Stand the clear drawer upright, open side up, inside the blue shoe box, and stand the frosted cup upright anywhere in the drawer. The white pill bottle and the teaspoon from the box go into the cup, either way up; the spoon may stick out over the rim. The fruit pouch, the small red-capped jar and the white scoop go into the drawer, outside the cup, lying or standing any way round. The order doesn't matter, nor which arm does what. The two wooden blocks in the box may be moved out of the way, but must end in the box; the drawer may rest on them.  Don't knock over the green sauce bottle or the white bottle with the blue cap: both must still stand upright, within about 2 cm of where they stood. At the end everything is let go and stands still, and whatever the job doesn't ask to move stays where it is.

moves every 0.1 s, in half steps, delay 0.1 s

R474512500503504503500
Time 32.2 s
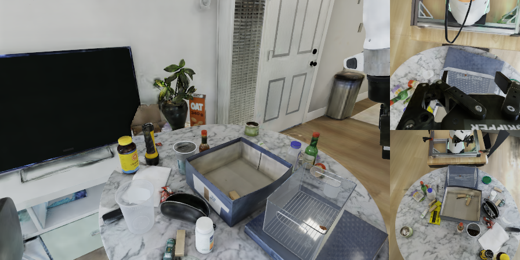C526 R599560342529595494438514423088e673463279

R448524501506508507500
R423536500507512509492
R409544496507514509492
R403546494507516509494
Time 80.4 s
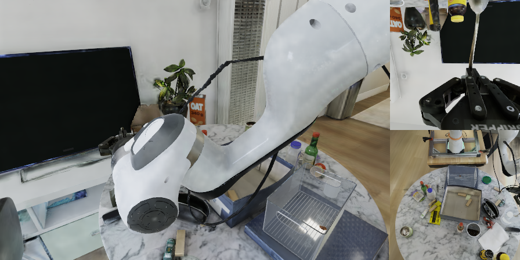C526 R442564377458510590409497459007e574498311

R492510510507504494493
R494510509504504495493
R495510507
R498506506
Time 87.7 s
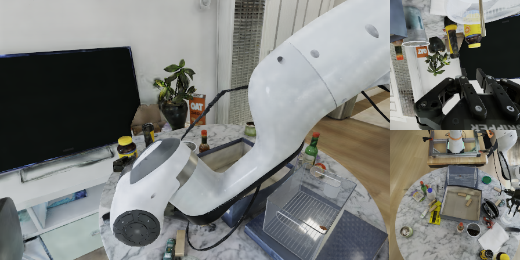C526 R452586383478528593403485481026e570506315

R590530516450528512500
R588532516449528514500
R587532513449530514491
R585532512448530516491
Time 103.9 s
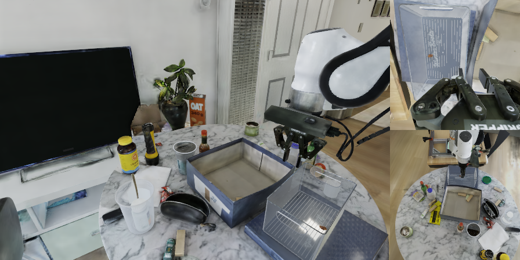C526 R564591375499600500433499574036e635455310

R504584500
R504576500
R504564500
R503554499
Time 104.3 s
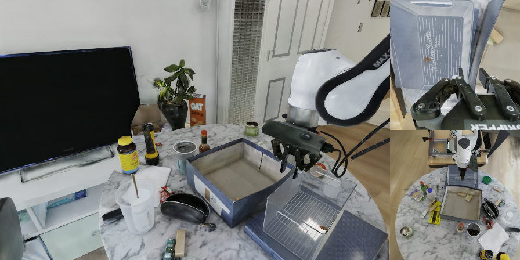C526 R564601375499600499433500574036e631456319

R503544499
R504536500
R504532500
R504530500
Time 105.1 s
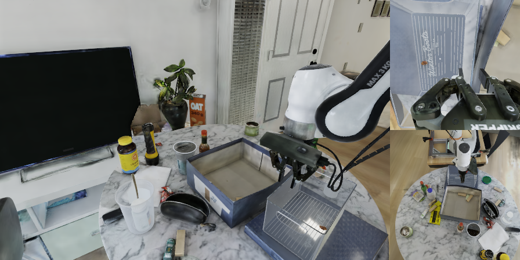C526 R564609374499600499433500574036e627458326

R506518502
R504512501
R504510501
R502508501
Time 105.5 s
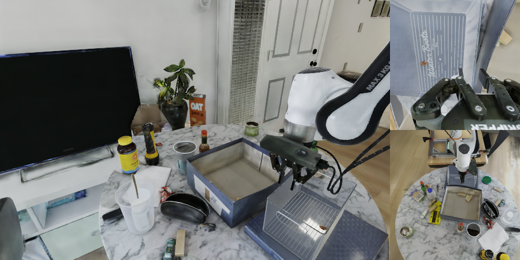C526 R564611374500600499433500574036e626459328

R500506500
hold
hold
R496498499
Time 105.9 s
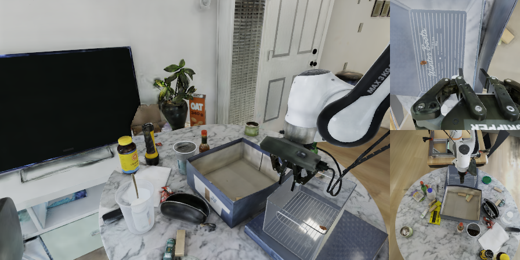C526 R565612375500600500433500574036e626459329

R496498499
hold
hold
hold
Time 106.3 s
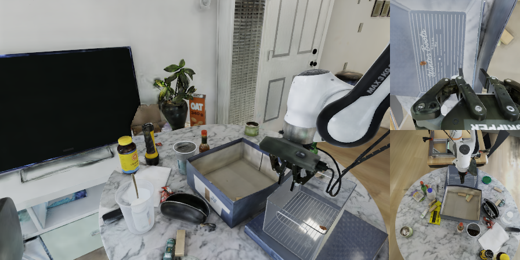C526 R564612375500600500433500574036e625459329

hold
R503500499498500499464
R503500499498500499464
R503500499498500499467
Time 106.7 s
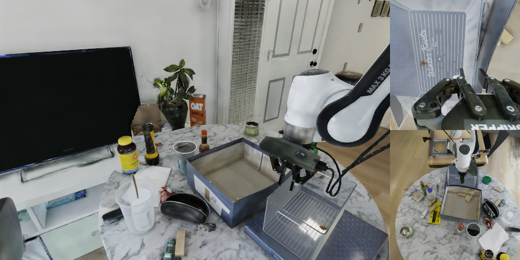C526 R564612375500600500433500574028e625459329

R501500498498500499477
R501500498498500499488
hold
hold
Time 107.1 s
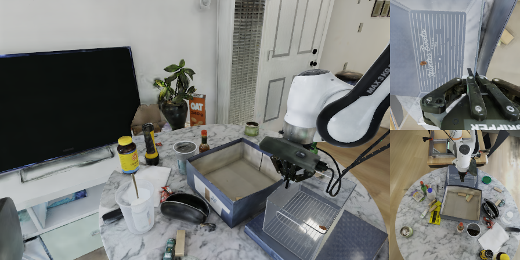C526 R564612375500600500433500574004e625459329

hold
hold
hold
hold
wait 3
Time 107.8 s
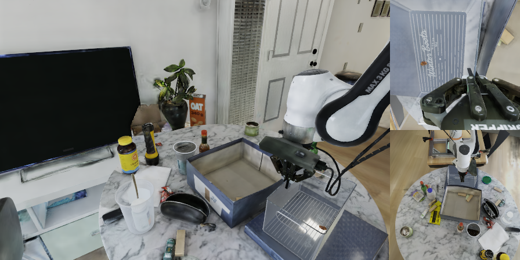C526 R564612375501600499433501574004e625459329

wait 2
R500472500
R500446500
R502402501
R502362505
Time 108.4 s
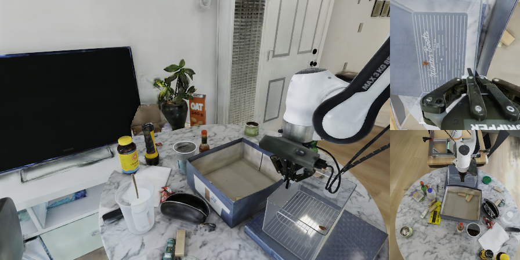C526 R564610374501600497433503574004e626459327

R502336512508500501496
R500324515508502501496
R488354532508504501496
R473388547506506500496
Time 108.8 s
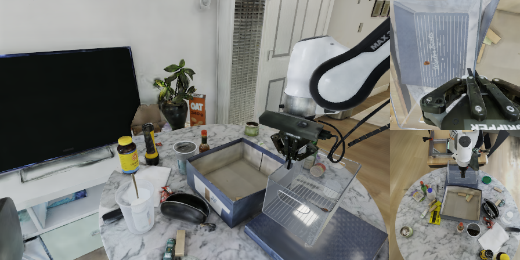C526 R563591375501600497433503574004e633455315

R461422560506506500496
R452454573503508499496
R447476586503510499496
R444490598503510497496
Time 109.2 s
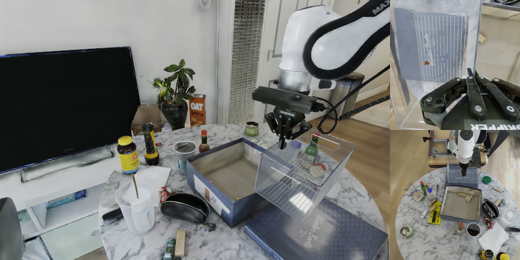C526 R556579381499600498434501575004e634455312

R442500604503512497496
R439504605501512496496
R438506607501512496496
R437504606504512495496
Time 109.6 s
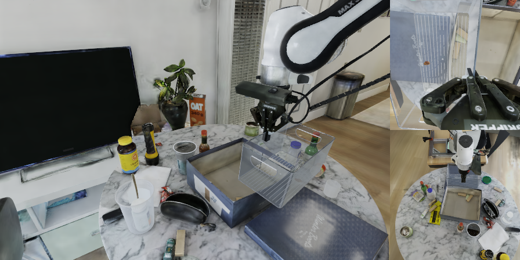C526 R548578392499600498436501577004e629457323

R437504606504510495496
R435504605504510495496
R435504604503510497496
R435504605505512498496
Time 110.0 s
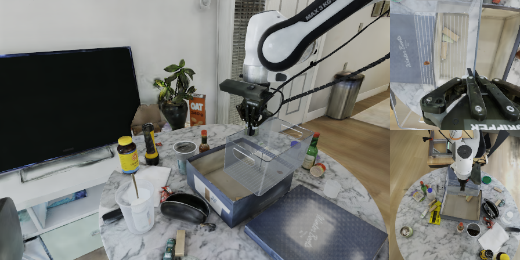C526 R539580404499600497438502578004e622463335

R434504603506512496496
R451500580506510496496
R451500575506508496496
R454498572507508494496
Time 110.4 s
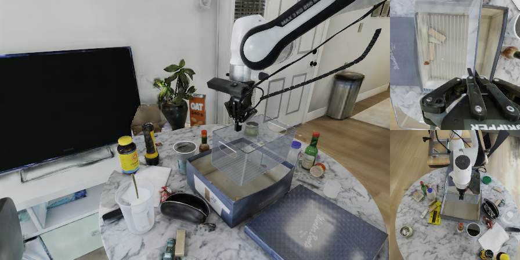C526 R530581415498600496440502580004e617469345

R456496573509508495496
R459496570509510495496
R467496562508508497496
R472496555508508497496
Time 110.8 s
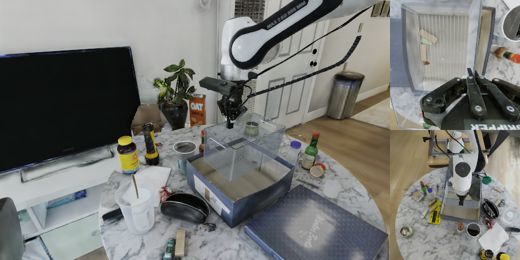C526 R524582421499600496441502581004e613475350

R478494549509508495496
R482492545509508495496
R484492541509506495496
R486492540509506495496
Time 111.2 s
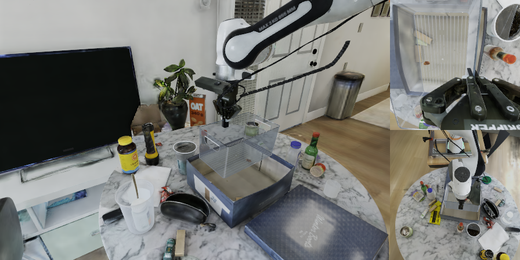C526 R521583425499600496442503582004e610479354

R488492541509506495496
R489492539509506495496
R493490534509506495496
R497490529509506495496
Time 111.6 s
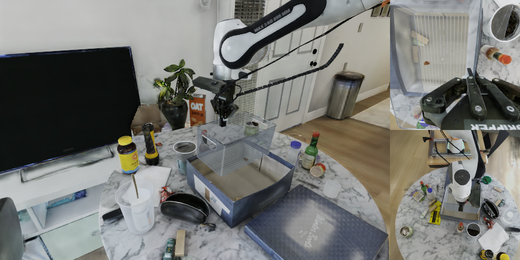C526 R519583428499600496443503582004e608482355

R499490525509506495496
R501488524509506495496
R502488522509506495496
R502490518508504497496
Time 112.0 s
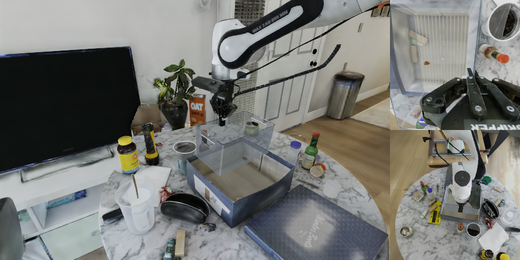C526 R518583429500600497443503582004e607483356

R500494511505504498496
R502498505
hold
hold
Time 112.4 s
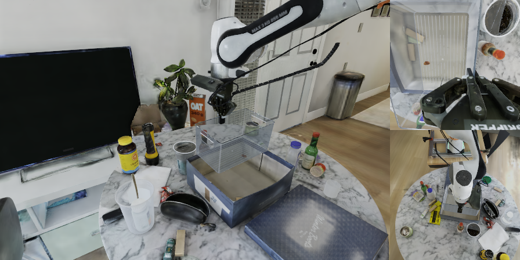C526 R519582431501600499445501584004e607483356

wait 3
R501528498
R501554498
R501582498
R498598499
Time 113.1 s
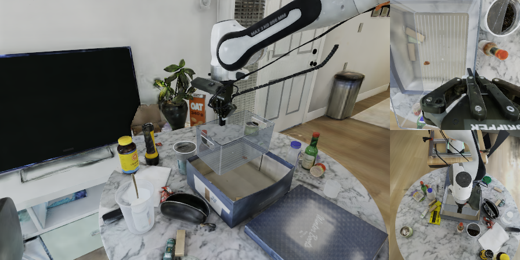C526 R519585431502600498445502584004e606484357

R497592501
R497592501
R497586501
R498578499
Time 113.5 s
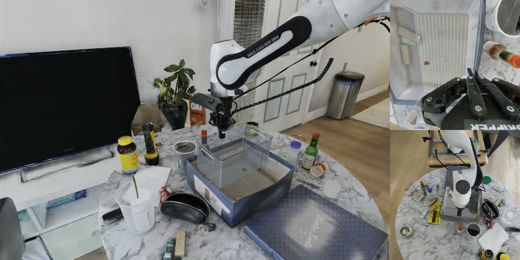C526 R519600431502600498445503584004e604489360

R496568499
R496558499
R496546499
R498530499
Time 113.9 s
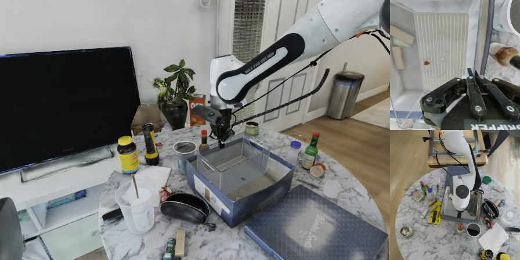C526 R519610431502600498445503583004e602494362

R497524501
R497520501
R497520501
R497522501
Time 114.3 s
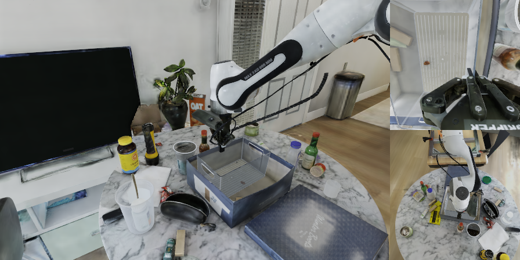C526 R519614431502600498445503583004e601496362

R497520501
R497520501
R496520500
R496514500
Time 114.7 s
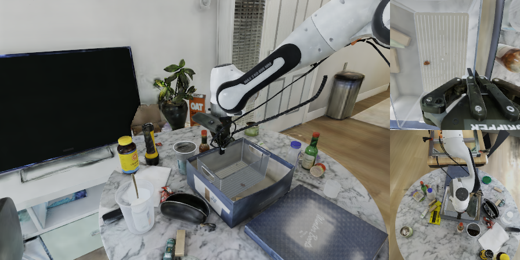C526 R520617431502600498445503583004e601497363

R496512500
R494510500503500503514
R494508500503500503514
R494508500503500503513
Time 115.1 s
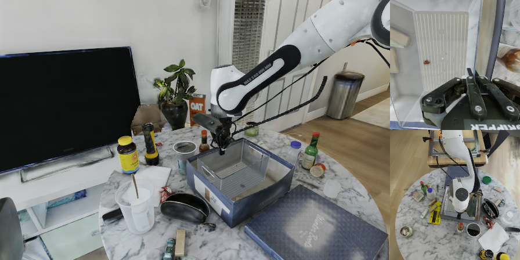C526 R519617431502600498445503583010e601497363

R498510499
R503510499
R505510498
R505506498
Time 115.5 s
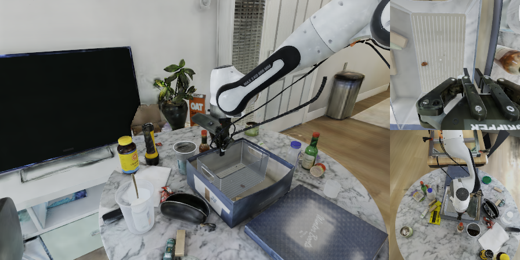C526 R518618431501600499445501584018e600498363

R503502497
hold
hold
hold
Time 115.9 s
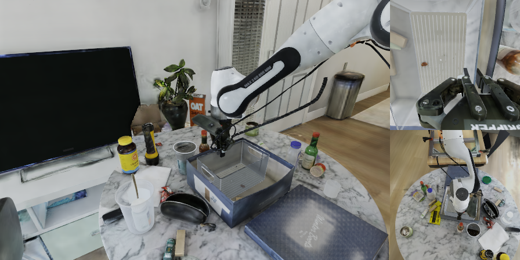C526 R519619431501600499445501584018e600497363

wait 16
R500472500
R500444500
R506414500500490500500
R513396499498478499500
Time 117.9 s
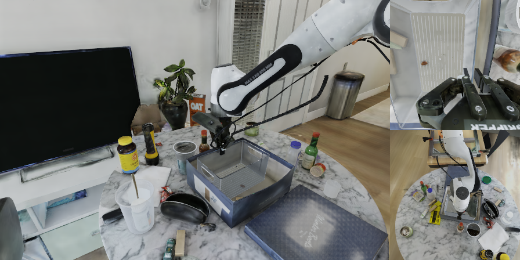C526 R518615431500600500445500583018e601495362

R539398500496464499500
R561412505496452499500
R582436509496446499500
R597456510494444498500
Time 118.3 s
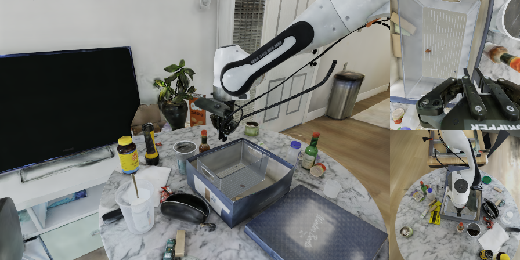C526 R522600433500600502432499574018e606488360

R576476504494458498500
R576482504496458499500
R576486504496454499500
R558488501498462499500
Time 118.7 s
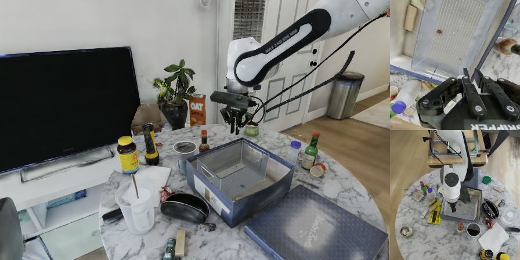C526 R534596435501600500418501557018e613481359

R565488509497460501500
R572490513499454502500
R554492511499462502500
R563492514500460504519
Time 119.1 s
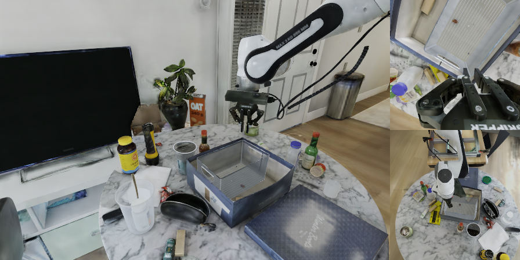C526 R545594437502600499409502540018e619478358

R569492516500454504519
R553494512500462504516
R562492516501460503521
R568492518501456503514
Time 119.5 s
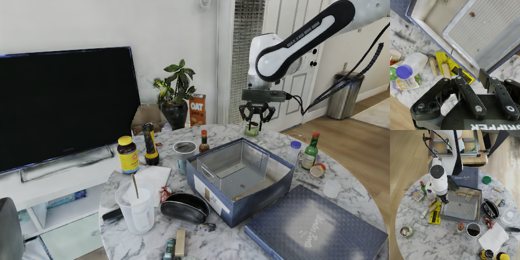C526 R555594439502600499403502523039e624475357

R551492514500464504512
R560490517500460504517
R568490518500454504515
R552492516500462504512
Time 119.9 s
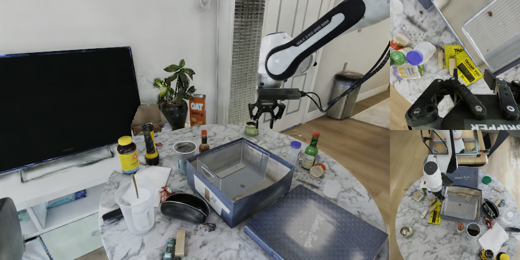C526 R564593441502600499400502504060e628473356

R559490519500460504517
R565490519500456504515
R549490517500464504512
R557490518500460504508
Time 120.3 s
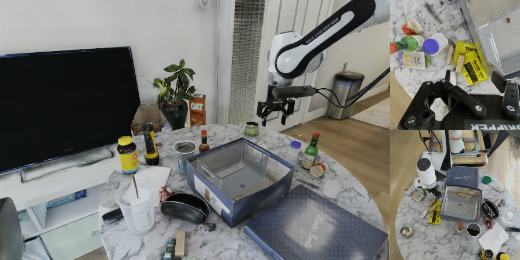C526 R575593443503600500401503485081e632471355

R565490521500456504506
R547490516500464506506
R557490520500460506500
R562488522500456506500
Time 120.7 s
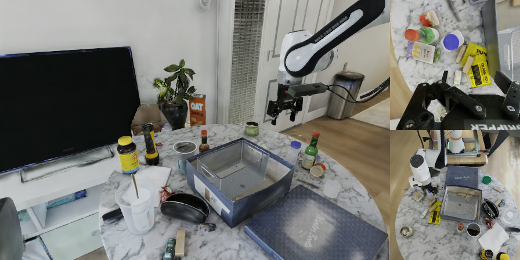C526 R585593445503600499406503467088e636470354

R547490518502464507500
R556488522502462507500
R562488522502456507500
R545488518502464507500
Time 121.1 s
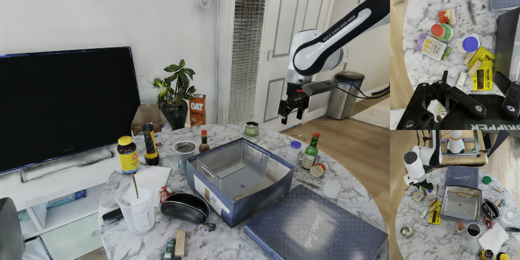C526 R595592447504600500414503450088e639469353

R554488521502462507500
R560488523500456506500
R543488521499464508500
R553488523499462508500
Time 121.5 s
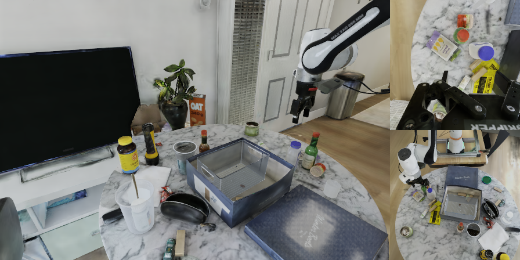C526 R605591449504600500425503434088e642468353

R561488524499458508500
R546488520500466506500
R554490521500462506500e514498497
R560492523500456506500
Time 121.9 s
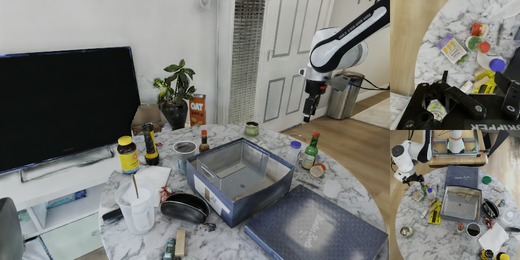C526 R615591452504600500438502422088e646468353

R564502523500448506500
R569508527499446508500
R561522526501444509500
R549536528501444509500
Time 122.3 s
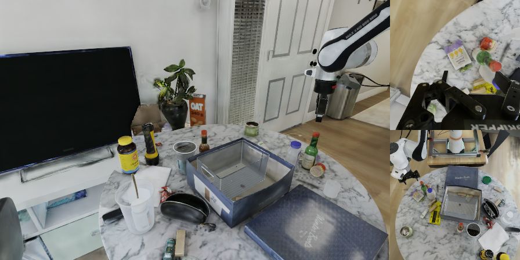C526 R626592453504600500459501409088e648468353

R530548527501446509500
R517554528502452507500
R508552529502460505500
R502538527502470505500
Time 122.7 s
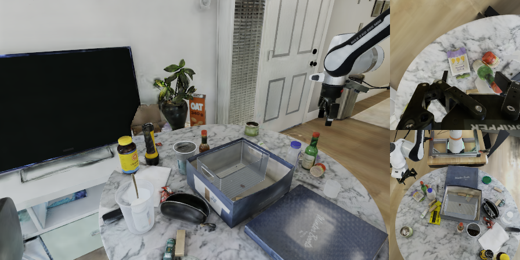C526 R633597453502600499482499402088e651469355

R500532528504476506500
R500526528504480506500
R500524528504482506500
R499524525502482505500
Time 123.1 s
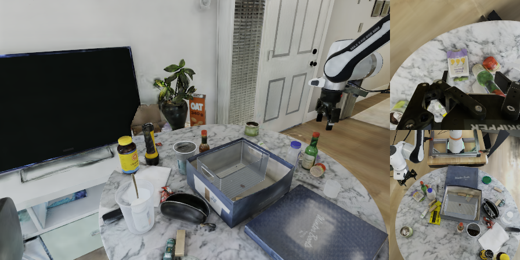C526 R633602453502600499493499400088e653471357

R499526525503482503500
R498526527505484504500
R497524529504486506500
R496518526504490506500
